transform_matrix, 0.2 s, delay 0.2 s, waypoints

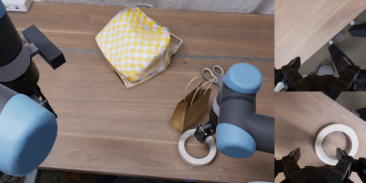R 421 -188 64, 0 0 -100, -50 87 0, 77. L 335 247 326, 4 -1 -100, -68 -73 -2, 85. Camera 54 16 847, 54 4 -84, 7 -100 0
right matrix: -0.867 -0.498 -0.004 0.421 -0.498 0.867 0.000 -0.188 0.004 0.002 -1.000 0.064; gripper: 0.077
left matrix: 0.734 -0.678 0.040 0.335 -0.679 -0.734 -0.012 0.247 0.037 -0.018 -0.999 0.326; gripper: 0.085

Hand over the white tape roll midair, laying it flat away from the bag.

right matrix: -0.865 -0.501 -0.005 0.419 -0.501 0.865 0.000 -0.188 0.004 0.003 -1.000 0.034; gripper: 0.047
